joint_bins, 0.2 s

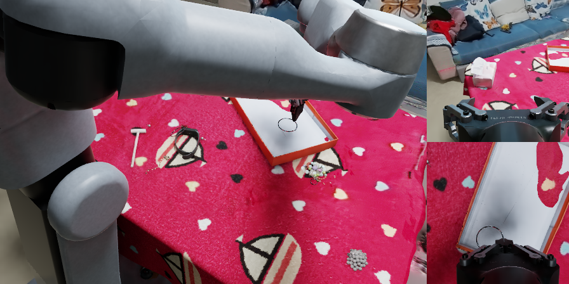R joints 4 59 -63 69 6 -41 -66, 535 -186 84, -2 3 -100, 99 -11 -2, 1. L joints 129 -72 -75 -136 -27 31 30, 302 355 241, 79 -18 -58, -25 -97 -4, 102. Camera -142 -528 780, 50 46 -73, 67 -74 0

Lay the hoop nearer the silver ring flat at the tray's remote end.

156 140 63 113 218 128 180 0 128 128 128 128 128 128 128 255
